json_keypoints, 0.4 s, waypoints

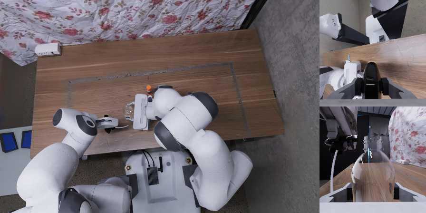R 405 121 84, 19 97 -14, 98 -19 1, 59. L 318 219 175, -2 -49 -87, 10 87 -49, 31. Camera 75 -7 1195, 29 -4 -96, -15 -99 0
{"right": {"points": [382.3, 4.0, 100.8, 365.7, 128.1, 83.5, 443.7, 113.1, 84.0]}, "left": {"points": [320.8, 277.5, 279.6, 320.5, 240.9, 162.5, 315.3, 196.7, 187.5]}}

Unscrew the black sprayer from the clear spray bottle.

{"right": {"points": [404.5, 55.5, 97.3, 383.7, 178.4, 80.1, 458.9, 167.7, 80.0]}, "left": {"points": [316.6, 306.6, 228.1, 316.5, 262.6, 114.0, 315.1, 222.7, 139.2]}}
